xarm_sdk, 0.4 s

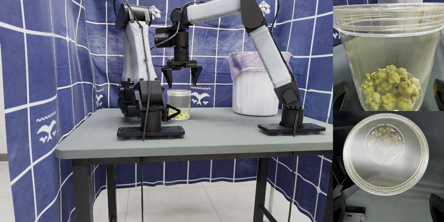R 206 98 145, 4 -5 -100, 20 -98 5, 98. L 231 137 40, 36 -93 -6, -93 -36 1, 98. Camera -663 261 204, 98 -11 -19, -12 -99 1
right.set_servo_cartesian([205.9, 98.1, 145.4, 176.9, -1.6, 11.6])
right.set_gripper_position(849)
left.set_servo_cartesian([230.8, 136.9, 40.3, 174.5, -86.4, -63.5])
left.set_gripper_position(846)

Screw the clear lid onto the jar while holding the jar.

right.set_servo_cartesian([208.3, 95.7, 177.5, 178.3, -3.8, 12.0])
right.set_gripper_position(850)
left.set_servo_cartesian([228.5, 153.0, 53.7, 174.4, -81.6, -59.4])
left.set_gripper_position(850)
